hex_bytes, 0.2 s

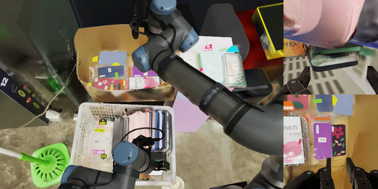R 37 799 605, -11 97 22, -1 -22 98, 27. L 59 976 92, 37 93 -7, 93 -37 2, 87. Camera 1762, 0 91 41, 100 0 0

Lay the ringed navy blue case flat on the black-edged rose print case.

800800800800800800B298087F584C800800800000
